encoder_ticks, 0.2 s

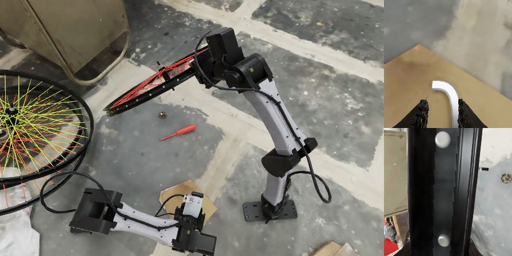R joints 34 105 137 -68 -1 89, 379 -64 405, 66 47 -59, -48 -35 -81, 26. L joints -105 111 70 -47 -50 -87, 34 -37 61, 73 -23 -64, -31 -95 -2, 28. Camera -158 -33 959, 50 -2 -87, -6 -100 -2
2437,3243,3604,1278,2037,3058,26,849,3310,2844,1508,1476,1058,28

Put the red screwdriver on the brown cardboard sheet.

2438,3256,3617,1340,2036,3060,21,931,3160,2726,1667,1499,1295,33
